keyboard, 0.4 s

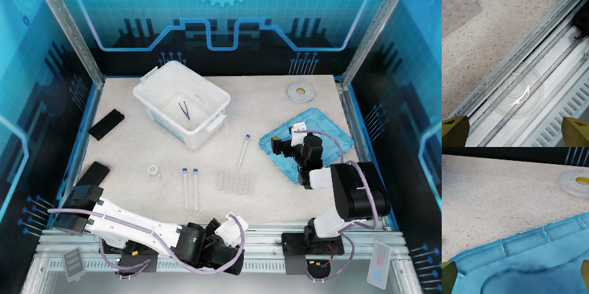R 255 866 550, -20 38 90, 97 -3 23, 93. L 23 831 166, 42 82 38, 68 0 -73, 68. Camera 953, 0 87 50, 100 0 0

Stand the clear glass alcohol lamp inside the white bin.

-
